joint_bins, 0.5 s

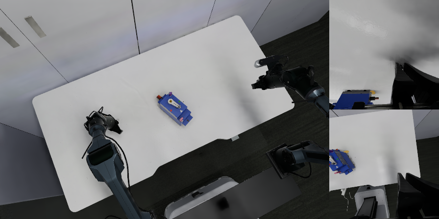R joints -8 80 -48 0 42 -1, 300 -343 277, 31 -5 -95, -11 -99 2, 16. L joints 2 147 -94 -23 36 -94, 461 272 16, 11 -24 -97, 91 42 0, 14. Camera 132 192 1229, 23 -13 -96, -43 -90 2

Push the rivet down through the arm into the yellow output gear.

128 128 128 128 128 128 44 121 108 143 145 120 131 0
